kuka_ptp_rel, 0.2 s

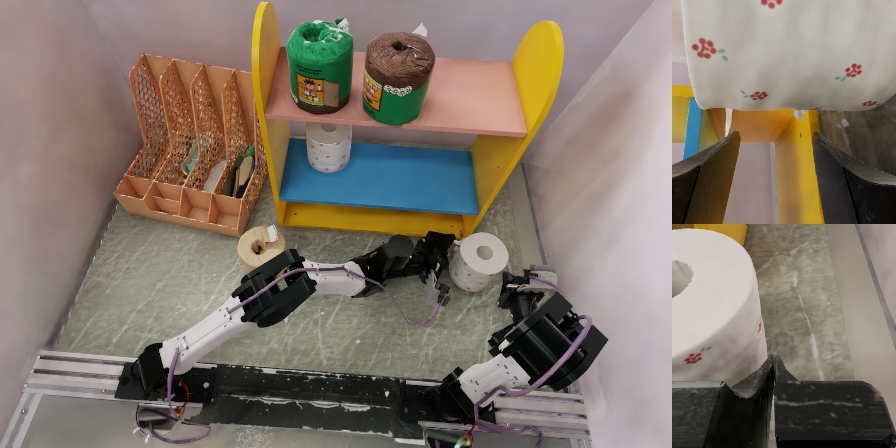R joints -50 98 11 74 -51 -10, 293 -456 62, 99 2 -13, 2 -100 0, 0. L joints -61 154 109 37 13 82, 357 -319 65, 28 -95 -13, -21 7 -98, 55. Camera -127 -50 933, 52 1 -85, 7 -100 2

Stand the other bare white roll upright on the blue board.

R: PTP_REL {A1 2.27, A2 0.08, A3 -0.92, A4 -0.28, A5 -2.71, A6 0.31}
L: PTP_REL {A1 -0.81, A2 1.27, A3 2.31, A4 0.02, A5 2.82, A6 -0.02}
L: GRIP(54.8)
